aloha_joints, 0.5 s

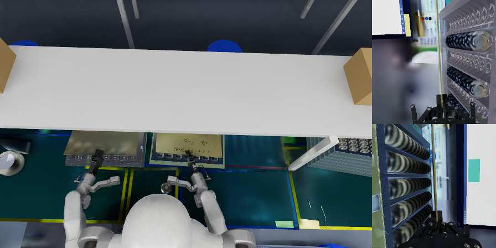R joints -22 9 -20 -110 -83 3 11, 430 -65 107, 91 32 -26, 28 -1 96, 2. L joints 29 24 -20 -102 60 -24 -6, 420 372 111, 95 -17 -26, -27 0 -96, 2. Camera 46 -43 1290, 42 -1 -91, 2 -100 2
[0.499, 0.418, -0.349, -1.773, 1.052, -0.412, -0.111, 0.03, -0.381, 0.159, -0.346, -1.921, -1.444, 0.054, 0.194, 0.03]

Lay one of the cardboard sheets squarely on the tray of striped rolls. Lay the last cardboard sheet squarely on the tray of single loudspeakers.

[0.488, 0.419, -0.339, -1.758, 1.060, -0.414, -0.100, 0.00, -0.363, 0.175, -0.361, -1.900, -1.426, 0.071, 0.180, 0.00]
